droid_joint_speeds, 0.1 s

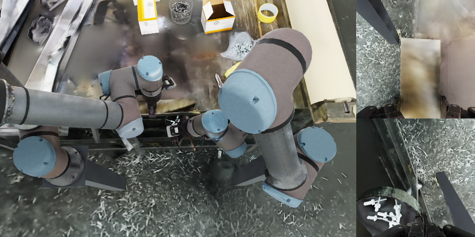R joints 139 -56 149 -210 -79 -19, 137 6 -47, 15 48 -87, -95 31 1, 4. L joints 15 -81 131 -135 -89 15, 234 93 22, 0 9 -100, 100 0 0, 62. Camera -162 -14 951, 34 0 -94, -4 -100 -2

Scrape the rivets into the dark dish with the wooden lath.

[0.27, 0.02, 0.06, -0.12, -0.12, 0.24, 1.00, 0.21, 0.04, -0.16, 0.11, 0.02, 0.21, 0.76]
